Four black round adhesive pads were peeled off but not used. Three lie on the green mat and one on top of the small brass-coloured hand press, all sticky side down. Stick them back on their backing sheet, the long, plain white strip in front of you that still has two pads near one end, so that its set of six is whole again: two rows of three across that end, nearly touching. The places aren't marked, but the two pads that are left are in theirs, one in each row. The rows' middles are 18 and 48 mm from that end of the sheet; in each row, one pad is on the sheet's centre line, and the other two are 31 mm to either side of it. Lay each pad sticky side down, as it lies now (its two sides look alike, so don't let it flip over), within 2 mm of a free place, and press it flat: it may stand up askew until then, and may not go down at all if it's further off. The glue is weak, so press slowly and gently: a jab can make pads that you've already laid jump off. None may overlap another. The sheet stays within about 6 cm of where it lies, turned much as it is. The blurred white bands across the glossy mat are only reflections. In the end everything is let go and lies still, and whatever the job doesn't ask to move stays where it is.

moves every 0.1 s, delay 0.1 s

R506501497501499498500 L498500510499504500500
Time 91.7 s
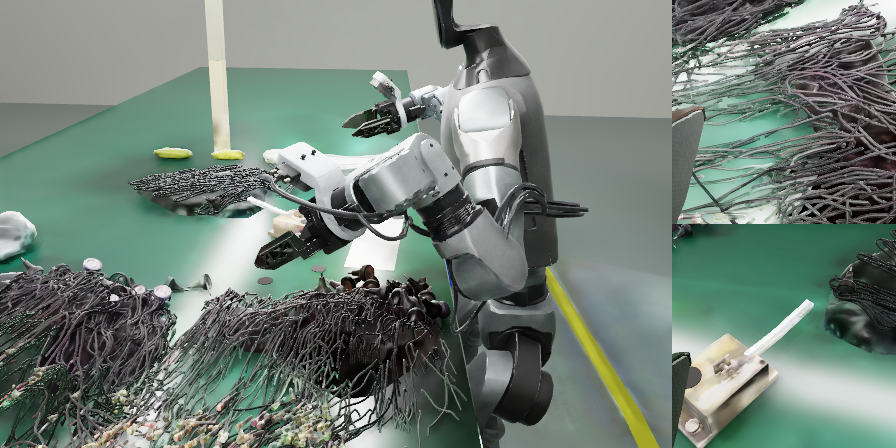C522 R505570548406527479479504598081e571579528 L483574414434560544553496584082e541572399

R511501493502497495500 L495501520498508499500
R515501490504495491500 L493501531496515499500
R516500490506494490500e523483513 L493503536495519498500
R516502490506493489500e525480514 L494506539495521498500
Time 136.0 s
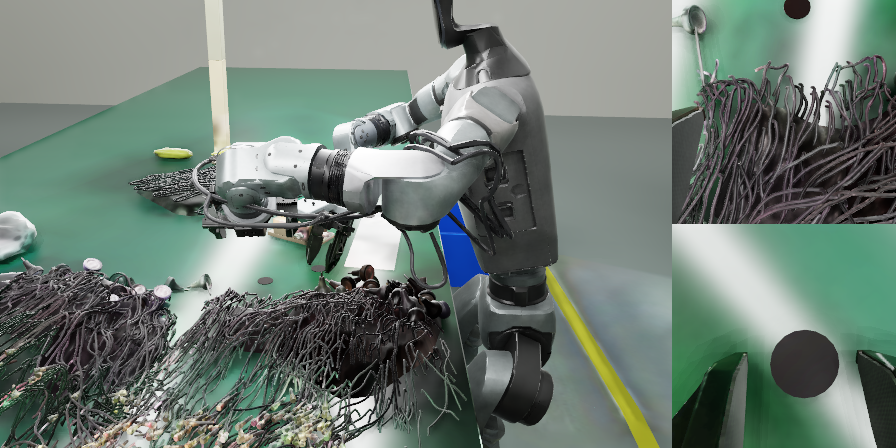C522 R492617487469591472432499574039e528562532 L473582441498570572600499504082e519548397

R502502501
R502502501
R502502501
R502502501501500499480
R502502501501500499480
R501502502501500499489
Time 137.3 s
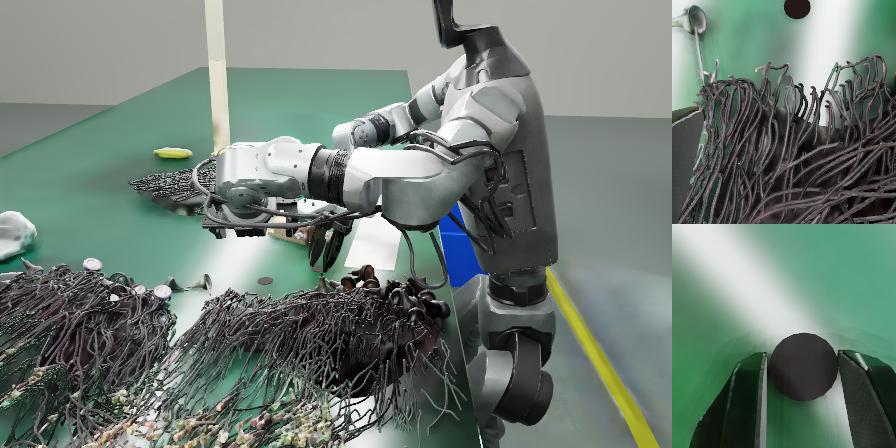C522 R492617487469591472432500573025e529561533 L473582441498570572600499504082e519548397

R509485515501502500500
R513478522
R516473524498502501500
R510479512497500502500
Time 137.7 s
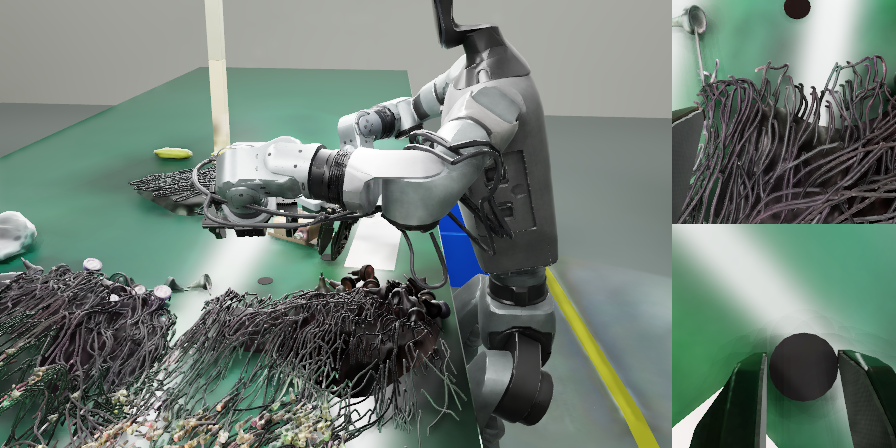C522 R497613495470592476435498576025e532559537 L473582441498570572600499504082e519548397

R511484513497500502500
R513488521498500502500
R516487528498501502500
R509489516497500503500
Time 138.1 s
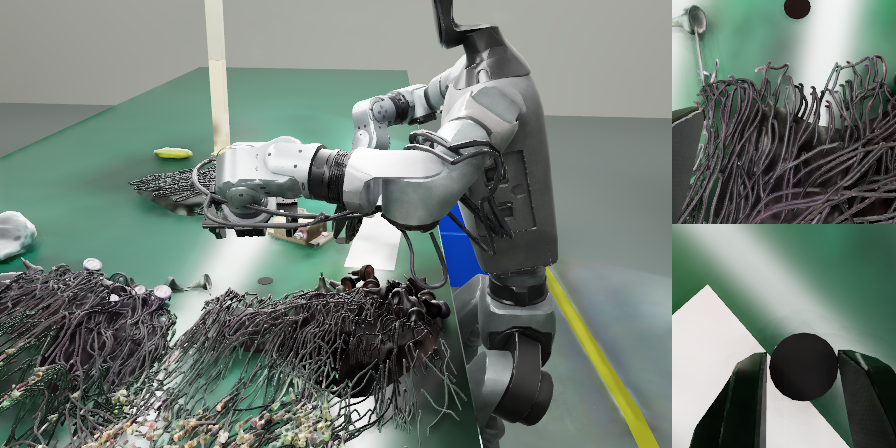C522 R503610504471593477436500577025e540554545 L473582441498570572600499504082e519548397

R508490516497500503500
R511491522498500503500
R514491532499501504500
R507492517498499504500e525484506
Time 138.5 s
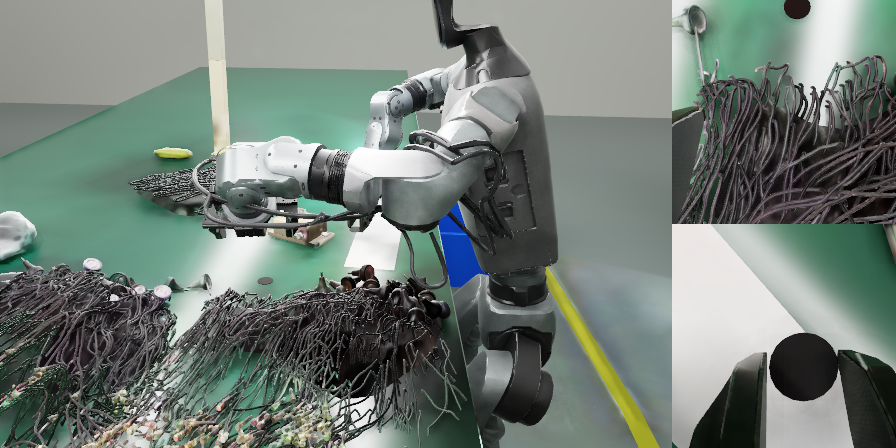C522 R511608515472593477438501579025e551546550 L473582441498570572600499504082e519548397

R505492517498499505500e522483503
R507493523498500505500
R510493533500500504500
R502492519499499505500
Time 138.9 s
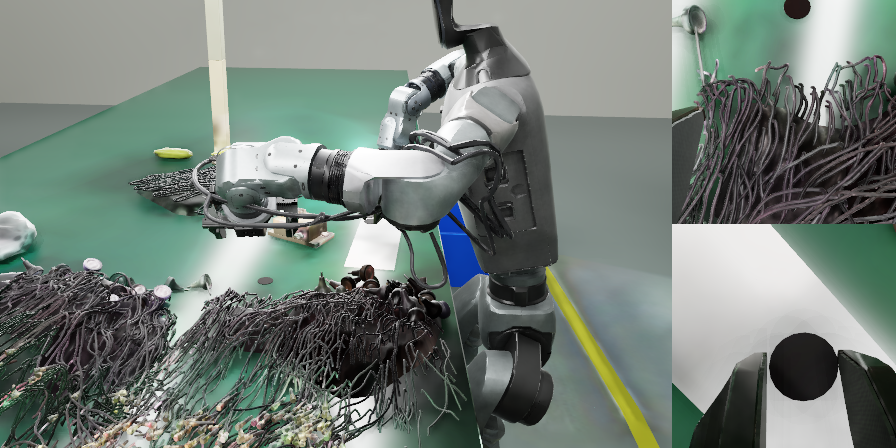C522 R518608524471593476440502580025e560537551 L473582441498570572600499504082e519548397

R502494521499499505500
R508497526499500504500
R513498535500501503500
R508498523499500503500
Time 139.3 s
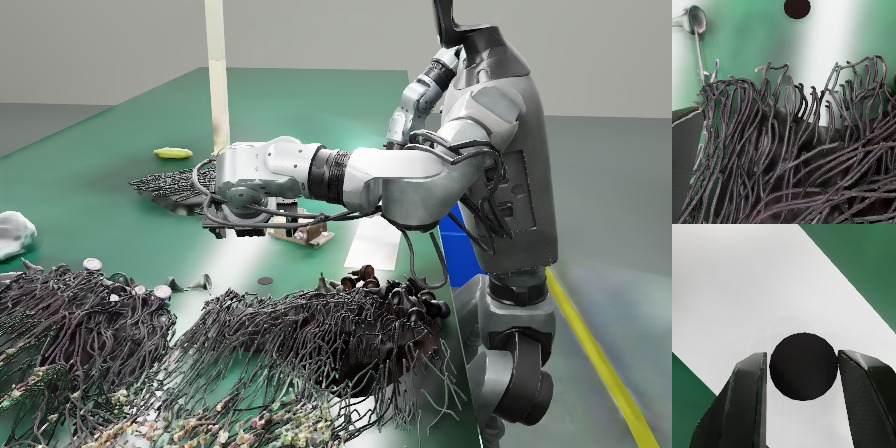C522 R522608534469592476441501580025e563529550 L473582441498570572600499504082e519548397

R508499524499500503500
R512502529499501502500
R517503536
R512502528
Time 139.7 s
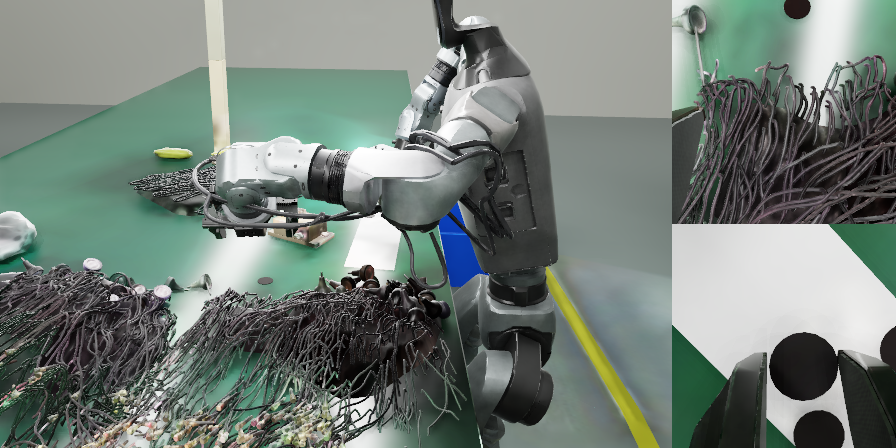C522 R526608541467591475442501581025e563525549 L473582441498570572600499504082e519548397

R511504524502501500500
R510506521
R511507520
R510506518
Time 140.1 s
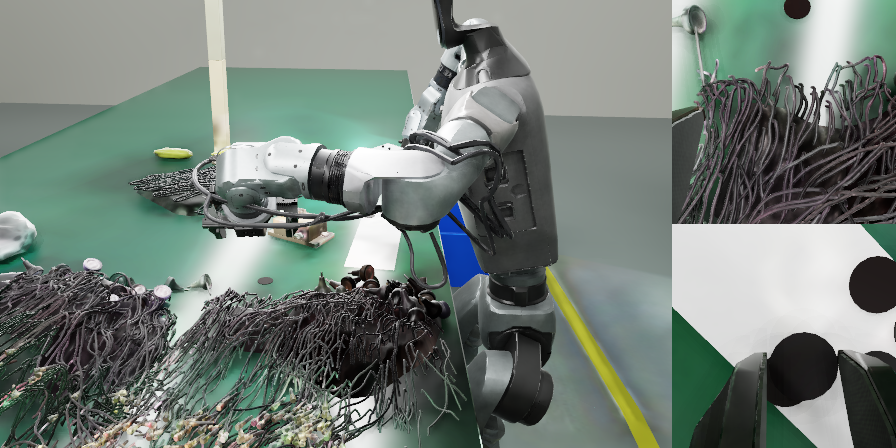C522 R529610549466591476443501582025e564527549 L473582441498570572600499504082e519548397

R509505515
R507503513
R507503512501501499500
R507503511
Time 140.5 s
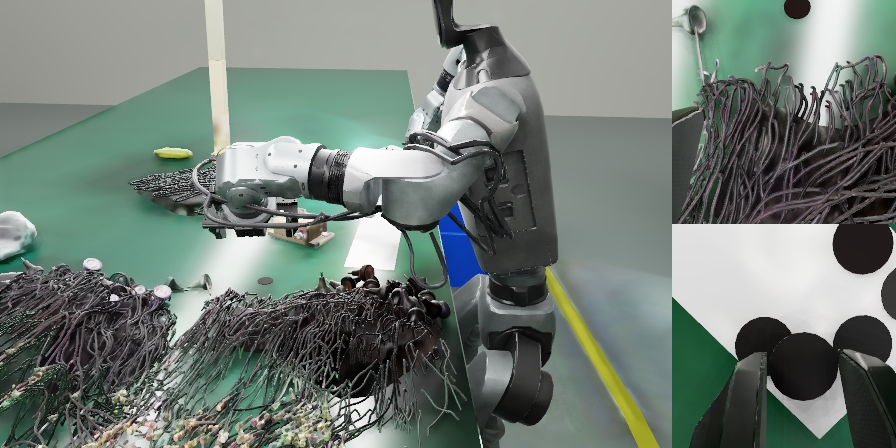C522 R531612553466591476443500582025e565530550 L473582441498570572600499504082e519548397

R507503510
R506502510
R506502509
R505501507
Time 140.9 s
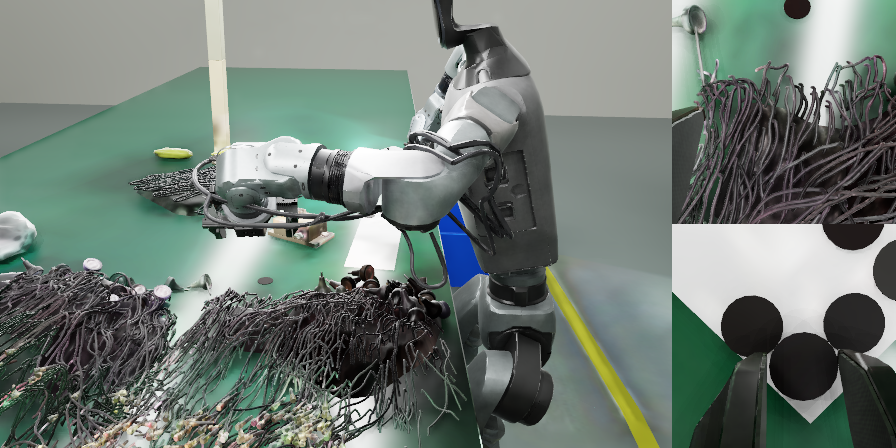C522 R532613555466591476443500582025e566531550 L473582441498570572600499504082e519548397

R504500505
R504499503
R504500503
R502499503
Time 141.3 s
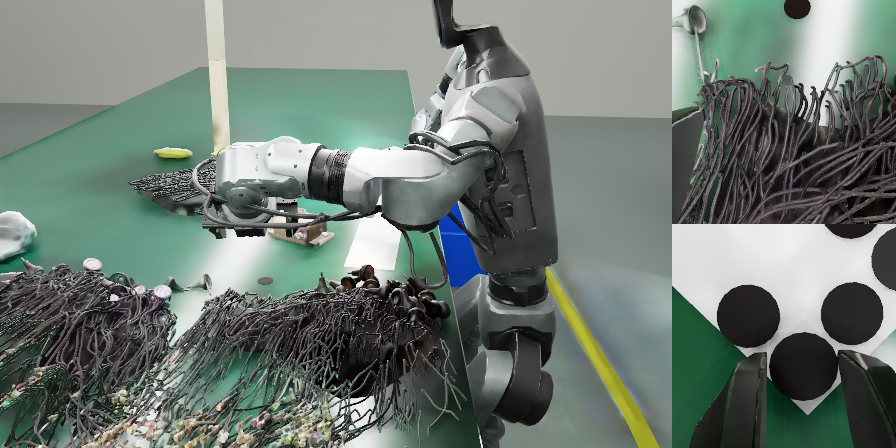C522 R533613555466591476443501582025e566531550 L473582441498570572600499504082e519548397

R500499503
hold
hold
hold
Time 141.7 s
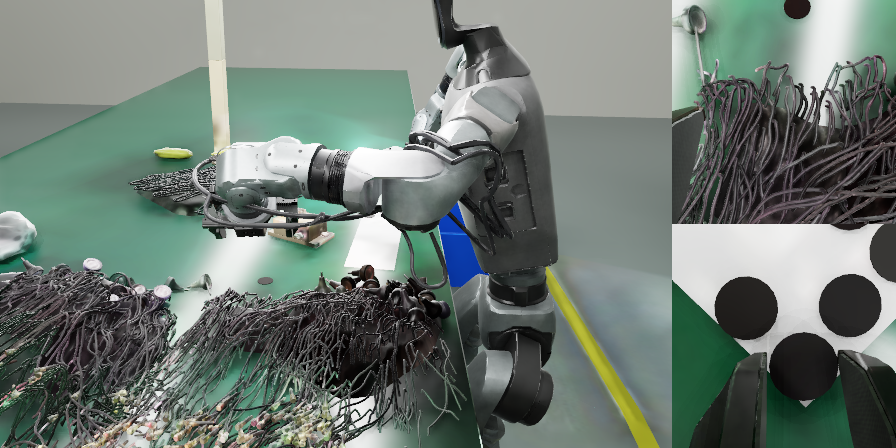C522 R533613556466591477443500582025e566532550 L473582441498570572600499504082e519548397

hold
R500502499
R501505499
R501506499
R500505499
R500504500
R500504500
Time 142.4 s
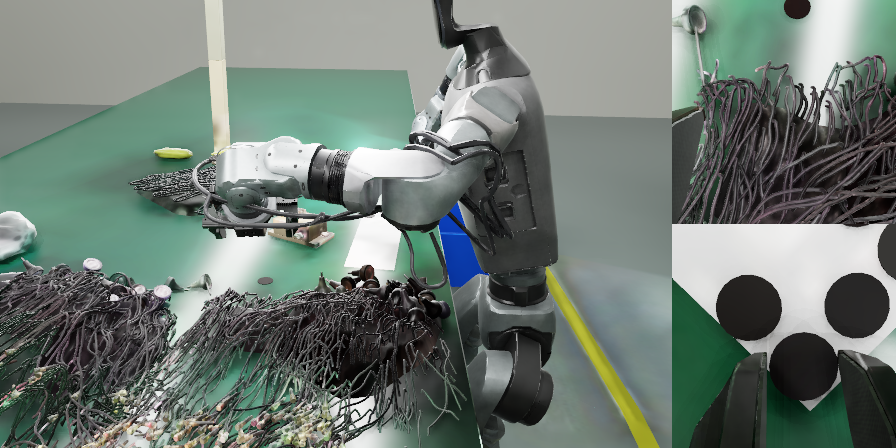C522 R533615556467591476443501582025e566533550 L473582441498570572600499504082e519548397

R500504500
R500504499
R500503499
R499503500
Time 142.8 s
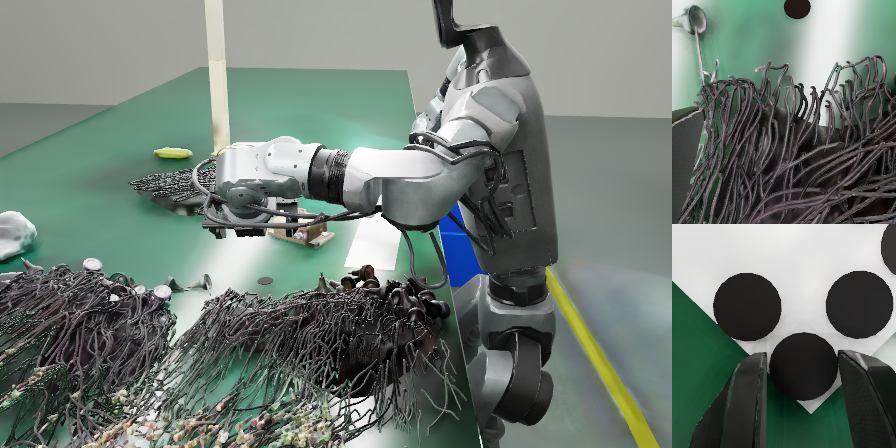C522 R533616556467591476443501582025e567534550 L473582441498570572600499504082e519548397

R499503500
R500502499
hold
hold
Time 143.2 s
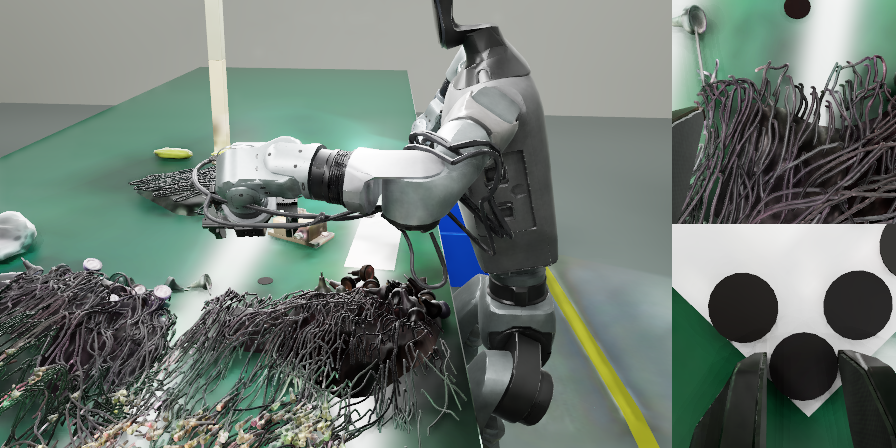C522 R533616556467591477443500582025e567534550 L473582441498570572600499504082e519548397

hold
R500501499
R499501498
R499501498
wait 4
R498500499
R498499499
hold
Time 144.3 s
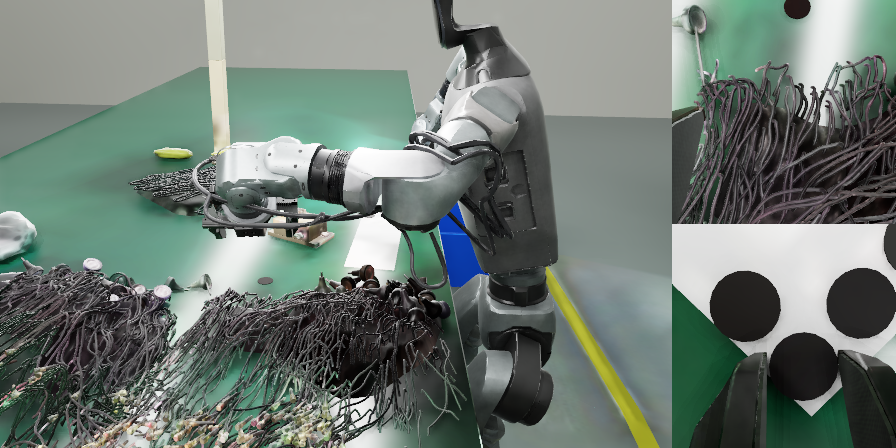C522 R533616556467592477443500582025e567534550 L473582441498570572600499504082e519548397

R498499499
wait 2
R499498500
R500497500
R500498500
R501499502
R501501503
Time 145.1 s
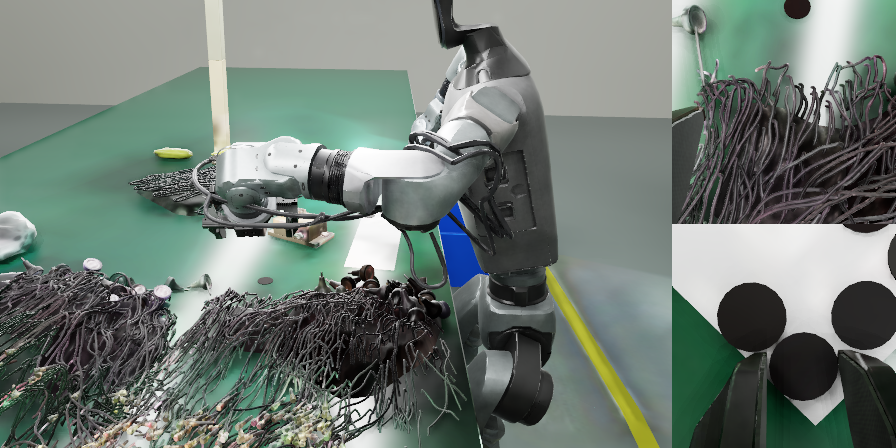C522 R533616555466591476442501582025e567534550 L473582441498570572600499504082e519548397

R501501503
R502501504
R503501504
R502500504
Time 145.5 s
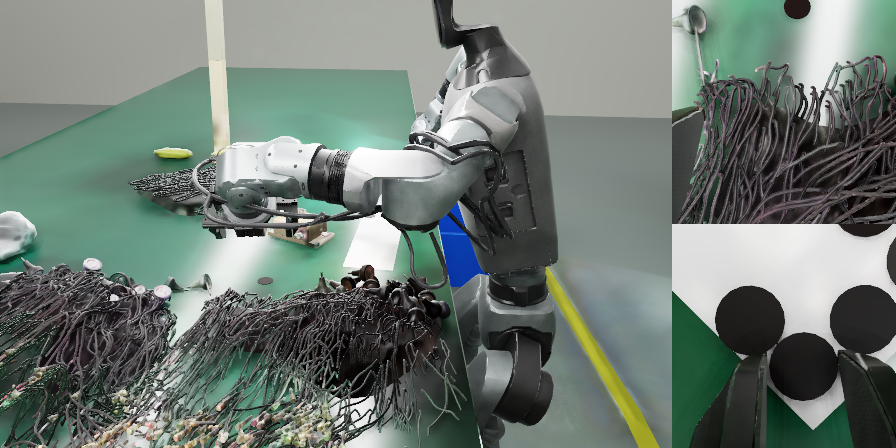C522 R533616555466591476443501582025e567534550 L473582441498570572600499504082e519548397

R502500503
R503500504
R502500503
R502500503
R501500502
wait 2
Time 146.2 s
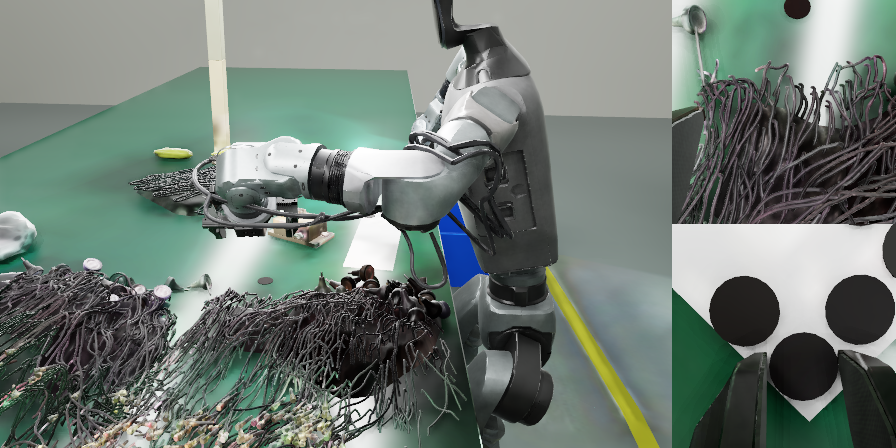C522 R533616556466591477443500582025e567534550 L473582441498570572600499504082e519548397

hold
hold
R500500500500500500514
R500500500500500500511
R500500500500500500506
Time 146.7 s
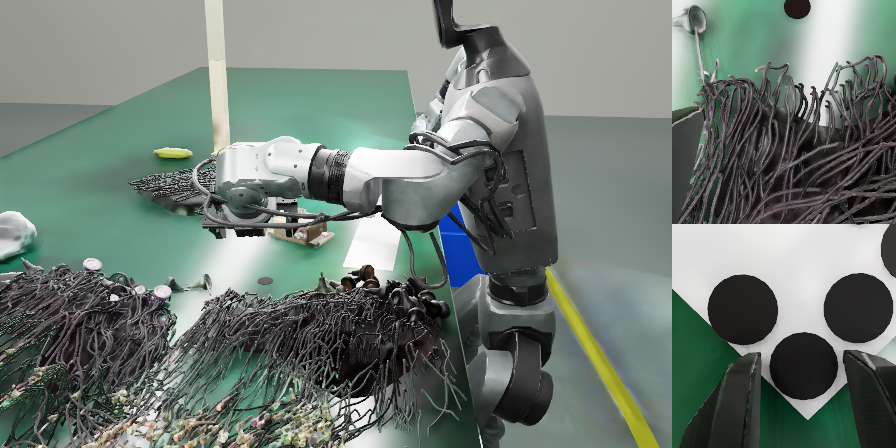C522 R533616556466591477443500582035e567534550 L473582441498570572600499504082e520548397

hold
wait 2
R500497500
R499494500
R499493499
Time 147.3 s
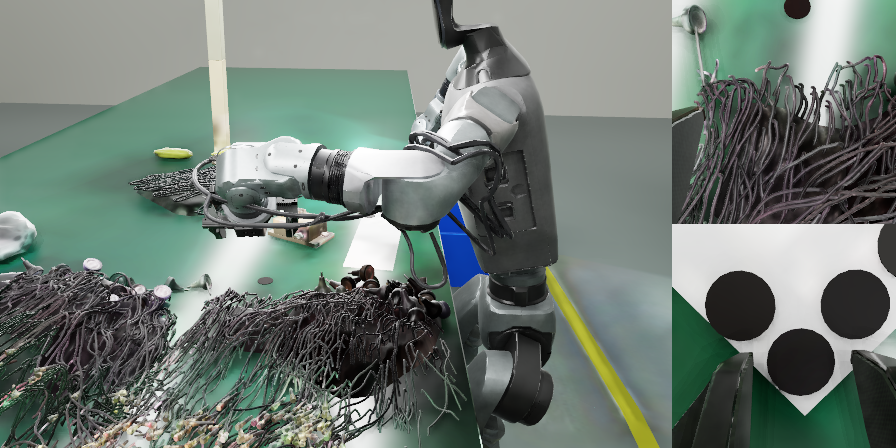C522 R533616557467592478443500582035e567534550 L473582441498570572600499504082e520548397

R498493496
R499495496
R499498496
R499500497498500501472
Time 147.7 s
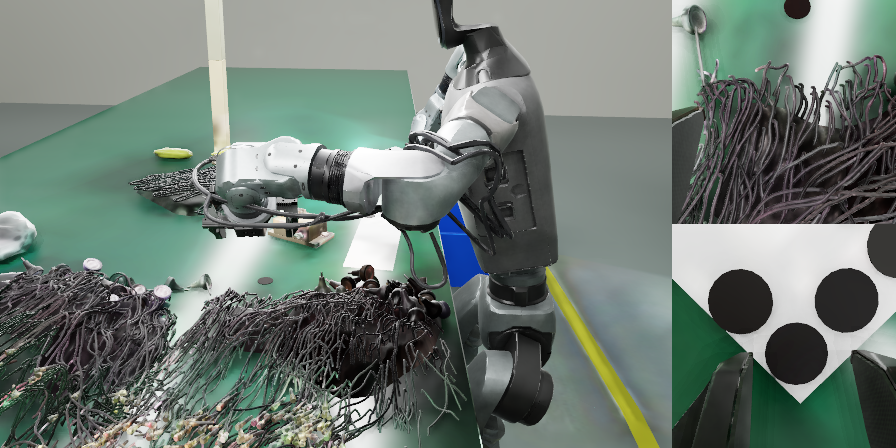C522 R533614556467592477443500582035e566531550 L473582441498570572600499504082e520548397

R499501497499500501472
R500503498499501501485
R500505498
R500505498
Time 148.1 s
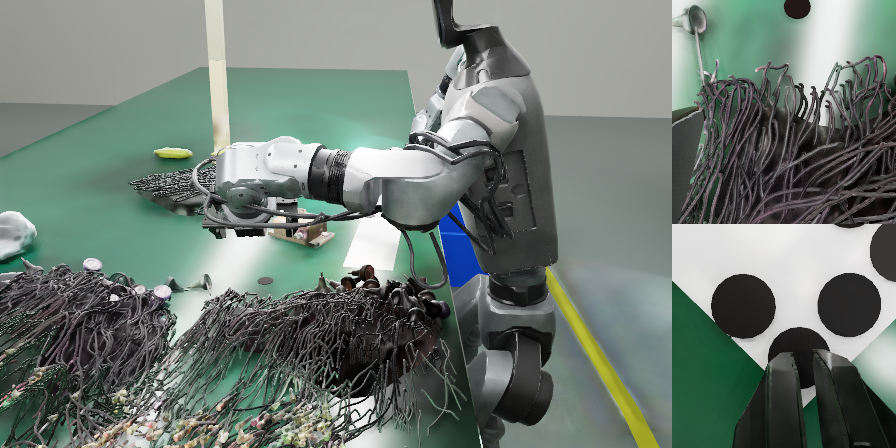C522 R533614556466591476443500582005e566532550 L473582441498570572600499504082e520548397

R500504500
R501504501
R500504500
R500503500
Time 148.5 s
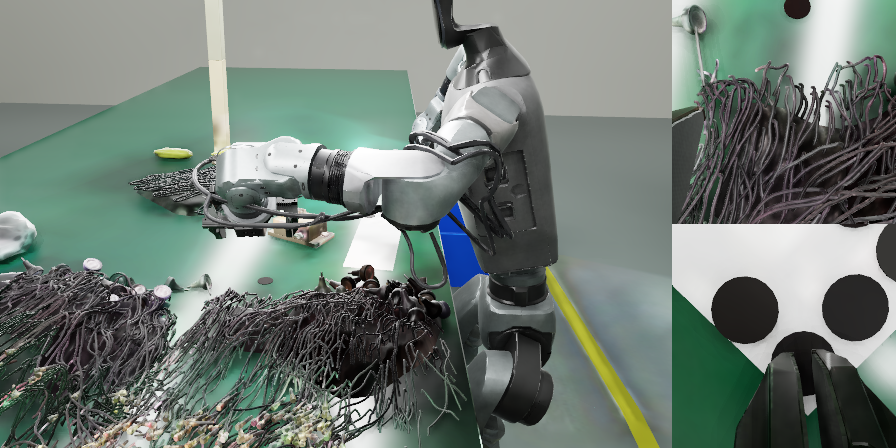C522 R533615556466591476444500583005e567533550 L473582441498570572600499504082e520548397

R500503500
R500502500
hold
hold
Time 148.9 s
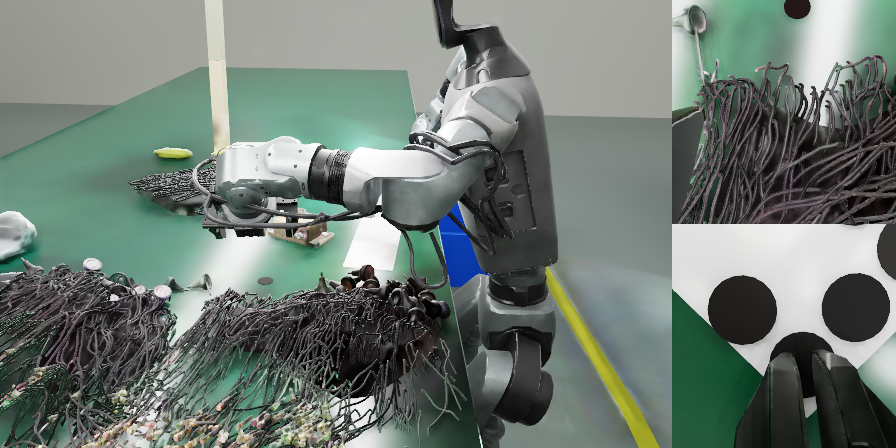C522 R533616556466591477444500583005e567534550 L473582441498570572600499504082e520548397

hold
R501502499
R502502498
R501502498
R501501498
R501501498
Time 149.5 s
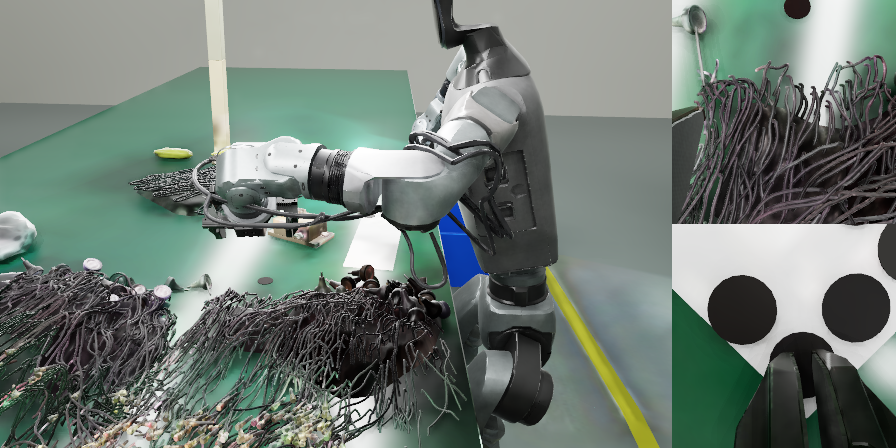C522 R533616556466591477443500582005e567533550 L473582441498570572600499504082e520548397

R501501498
R501501499
R501501499
R501501499
R501501498
R501499498
R501496498
R499487491499499500534
R495479484498499501534
R489478472497498502521
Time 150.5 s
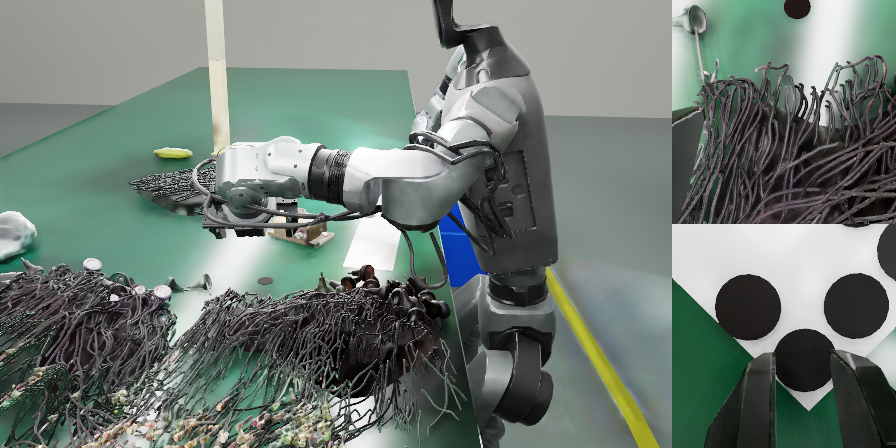C522 R533612554467591477442499582034e566530550 L473582441498570572600499504082e520548397

R486482463496499503500
R486485460496499503500
R483488460496499503500
R482490459496499503500
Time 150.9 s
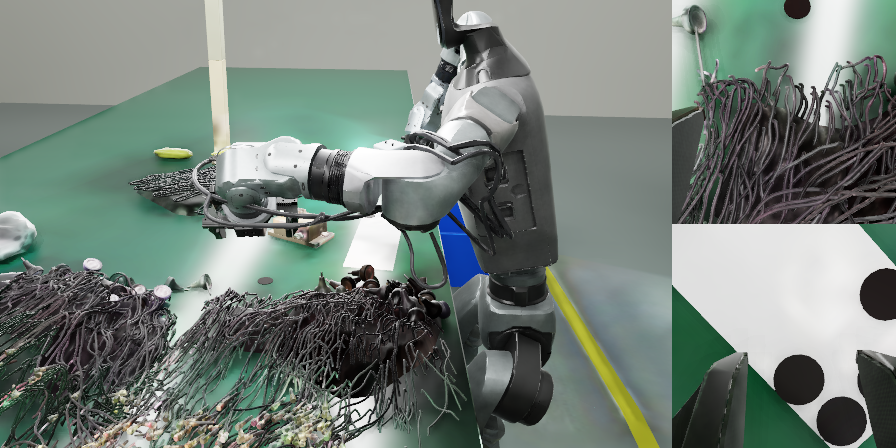C522 R528606542464589474441500580039e563523548 L473582441498570572600499504082e520548397

R482492460497498502500
R482493461497498502500
R481494461497498502500
R481495460497498502500
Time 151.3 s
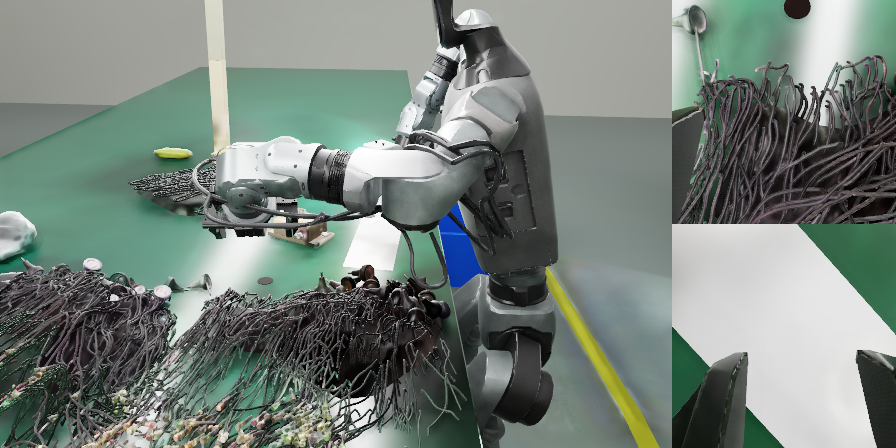C522 R522604531462588471439500579039e563524548 L473582441498570572600499504082e520548397

R481495461498498502500
R481496462498497502500
R482497464499497501500
R481499466499497501500
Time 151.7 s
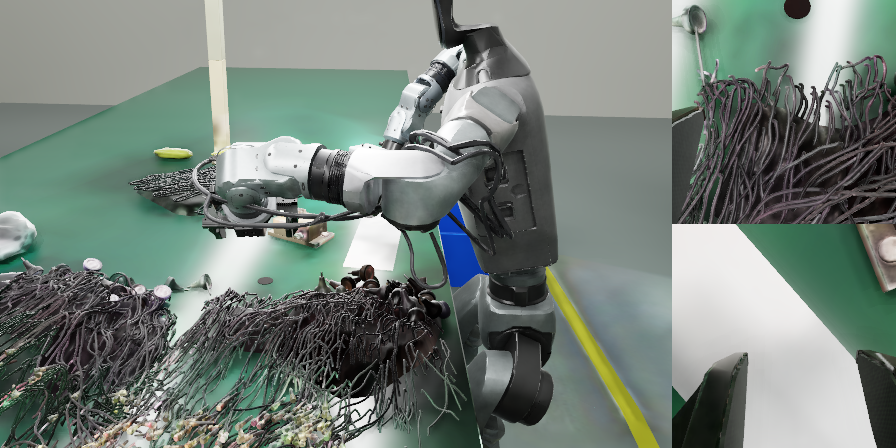C522 R512602516458584466437500578039e561536550 L473582441498570572600499504082e520548397

R482500467
R483501469500498500500
R483504471500498499500
R479505472499498500500e470532485
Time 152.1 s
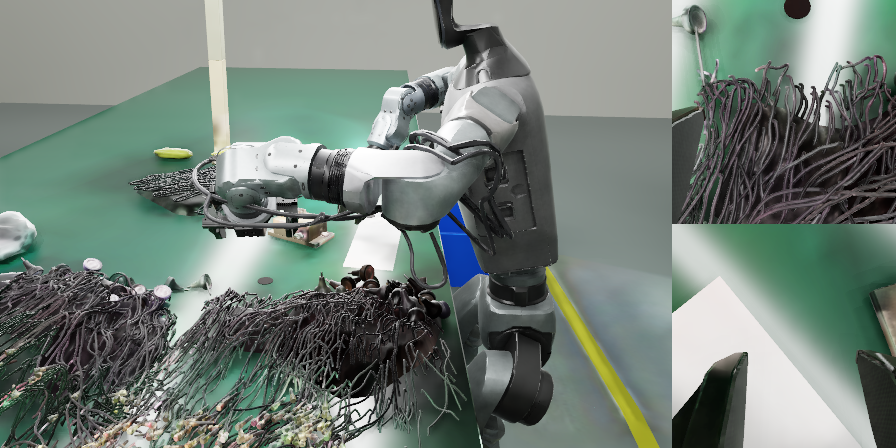C522 R503602504457583463435500576039e552550549 L473582441498570572600499504082e520548397

R477504471499498501500e470529482
R474504473499498502500
R471503475500498503500
R471505476500498503500
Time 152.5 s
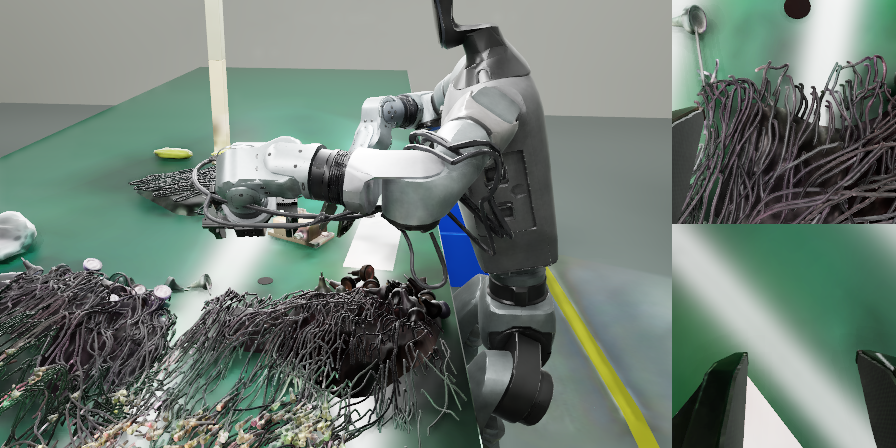C522 R496604494458581460433502575039e542559543 L473582441498570572600499504082e520548397

R469507476499498504500
R467508477499498504500
R468506478498498504500
R477502485499499504500
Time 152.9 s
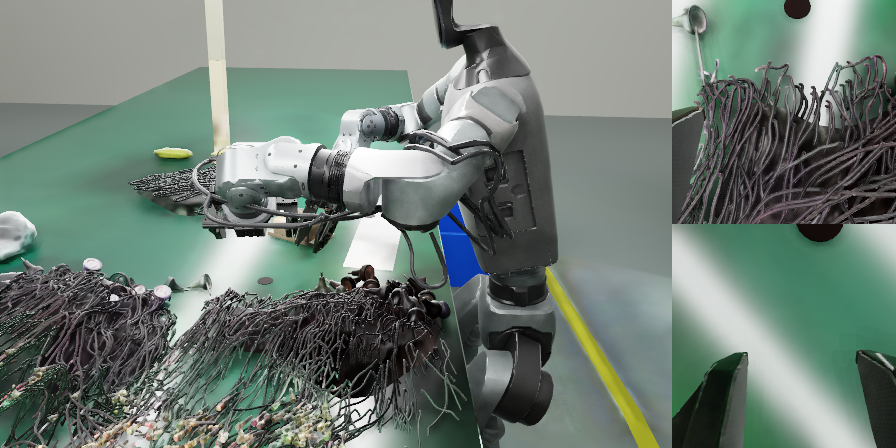C522 R484608485457580459432501573039e532563535 L473582441498570572600499504082e520548397

R480502488498499503500
R481501487498498504500
R480500487498498504500
R483499488498498504500
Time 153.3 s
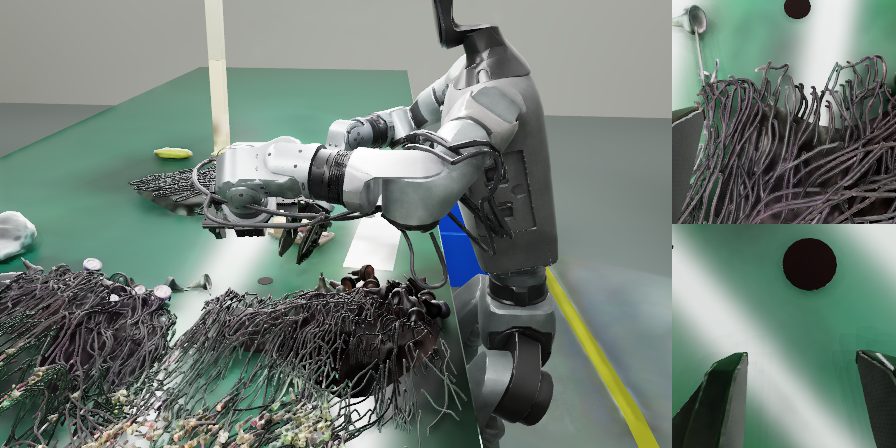C522 R479611482456580458432501573039e528563531 L473582441498570572600499504082e520548397

R485497489498498504500
R487496490498498504500
R488495490498498503500
R489494490498498503500
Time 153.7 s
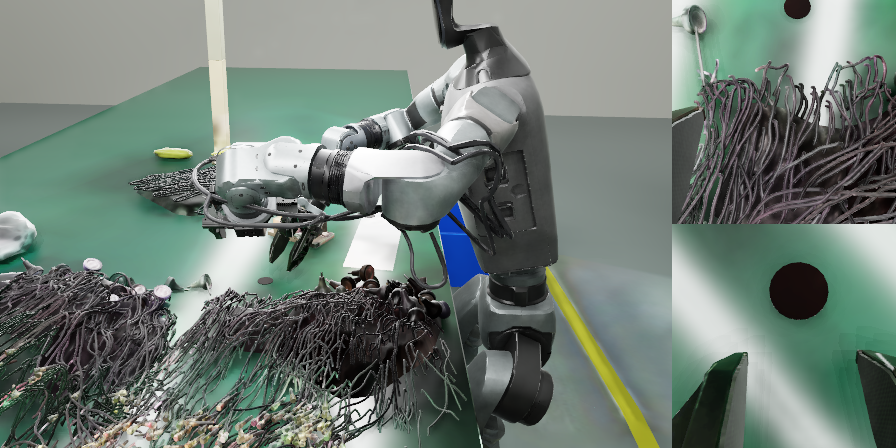C522 R475613481456579458432501573039e527564528 L473582441498570572600499504082e520548397

R489494489498497504500
R489494489498497504500
R491493490498498504500
R494492492498498503500
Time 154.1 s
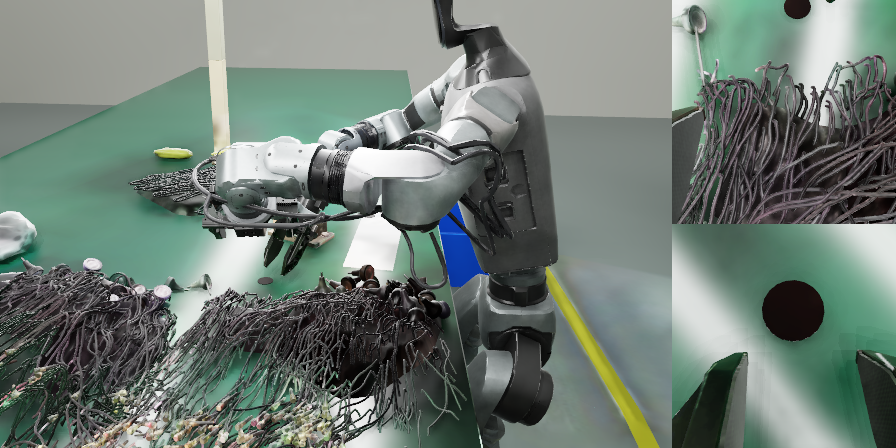C522 R473615480455579457431500573039e525564526 L473582441498570572600499504082e520548397

R495491492498498503500
R496491492498498503500
R496490492498498503500
R496490492498498503500
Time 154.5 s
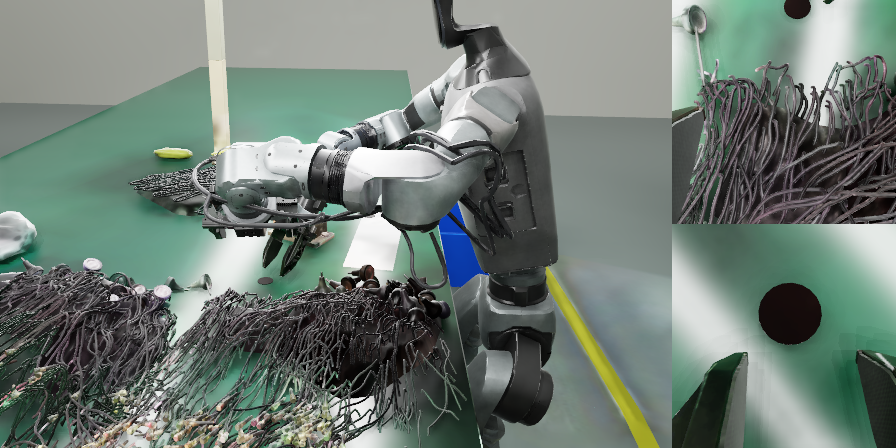C522 R473614480455578457431500572039e525564526 L473582441498570572600499504082e520548397

R497492493498498502500
R497494496
R498496497
R499497498
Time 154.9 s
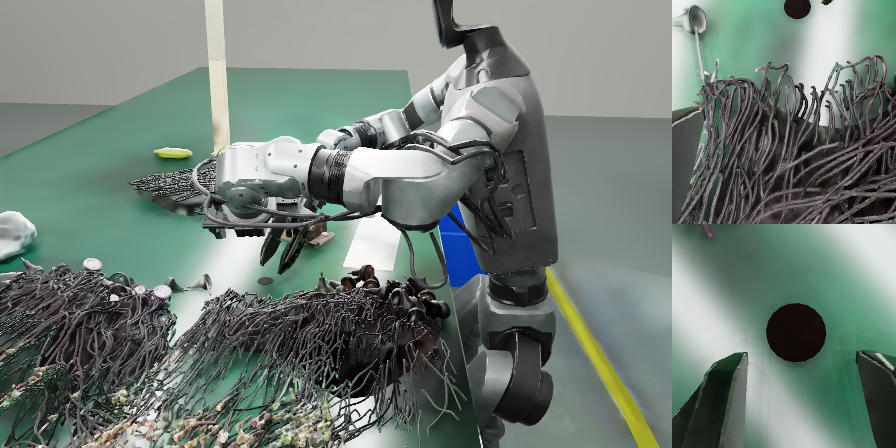C522 R472613478455577455430500571039e525563526 L473582441498570572600499504082e520548397

R499499499
hold
hold
hold
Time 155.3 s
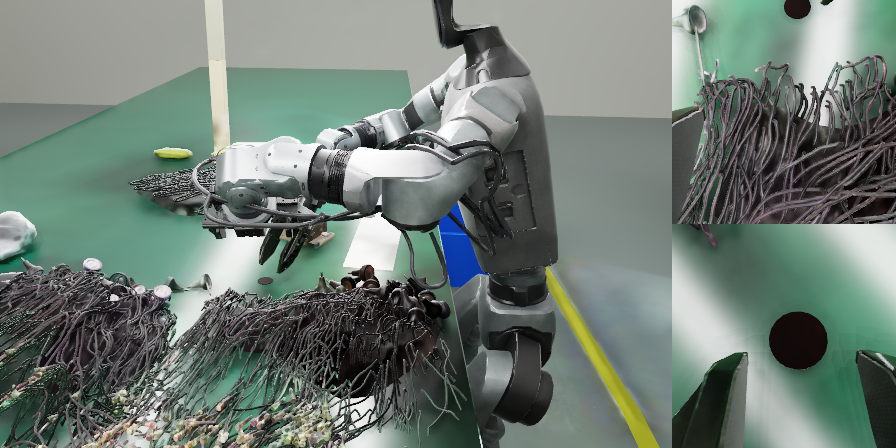C522 R472612478454577455430500571039e525563526 L473582441498570572600499504082e520548397

hold
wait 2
R499503497
R497506495
R497507495
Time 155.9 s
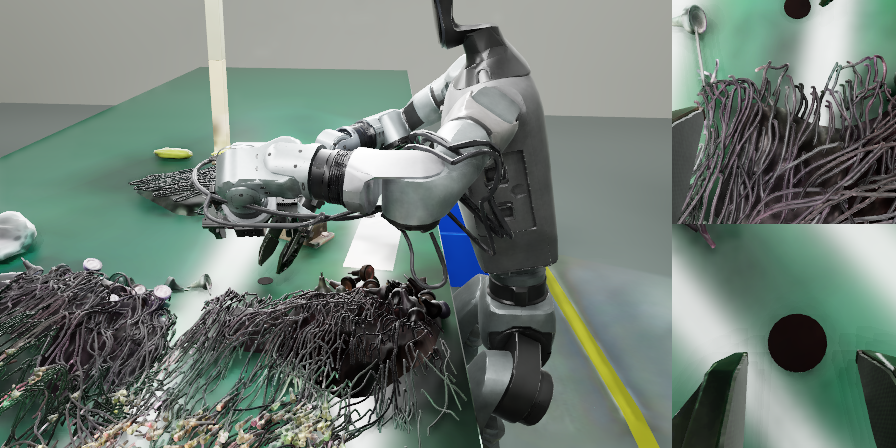C522 R471613476454576454430501571039e524564525 L473582441498570572600499504082e520548397

R497508497
R499506498
R500506499
R501506501
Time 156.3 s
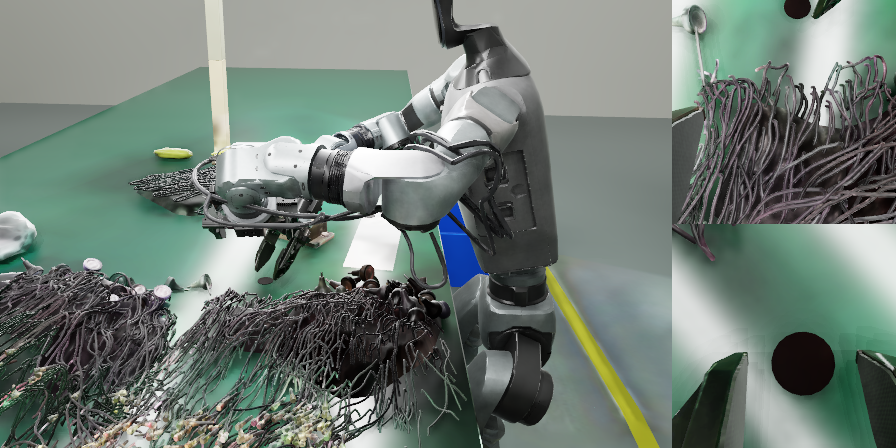C522 R470614475454576455430500572039e524564523 L473582441498570572600499504082e520548397

R501507500
R502507500
R503507501
R503506501
